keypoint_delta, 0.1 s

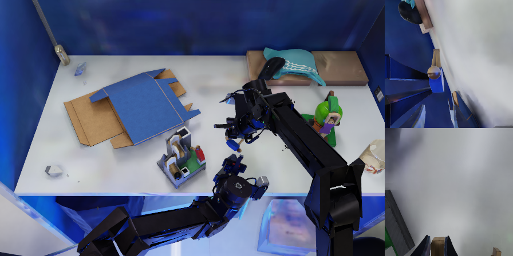R 113 768 509, -38 88 27, 92 34 20, 11. L 114 762 417, 22 33 92, -28 92 -26, 24. Camera 854, 0 82 57, 100 0 0

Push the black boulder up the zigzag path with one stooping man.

R499503498509504498488497494 L500500500499504499502496501
